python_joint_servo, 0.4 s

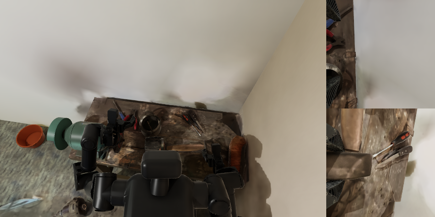R joints 32 -15 -22 -160 -27 76 -1, 335 -299 72, 73 2 -68, 10 -99 7, 47. L joints -19 31 15 -135 110 83 69, 484 227 267, 86 -17 -48, -19 -98 0, 95. Camera -141 -29 1297, 54 3 -84, 3 -100 -1
right.servo_j([0.567, -0.256, -0.384, -2.790, -0.470, 1.329, -0.018])
right.gripper.move(0.047)
left.servo_j([-0.339, 0.546, 0.255, -2.362, 1.919, 1.449, 1.199])
left.gripper.move(0.095)

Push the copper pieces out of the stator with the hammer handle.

right.servo_j([0.543, -0.245, -0.279, -2.820, -0.549, 1.366, -0.192])
right.gripper.move(0.004)
